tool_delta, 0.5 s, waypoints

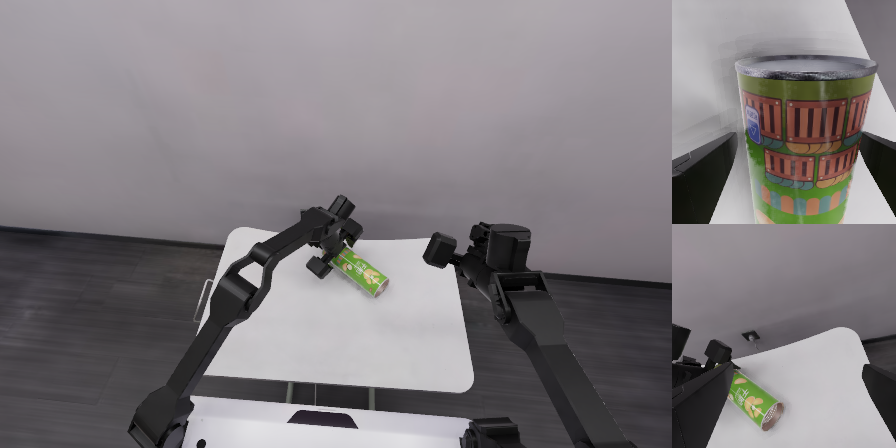R 262 592 408, -9 54 84, 93 34 -11, 86. L 27 852 551, 26 94 21, 64 -33 69, 81. Camera 890, 1 78 62, 100 -1 0

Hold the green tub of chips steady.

R481489514507506512501 L500501506500500500478
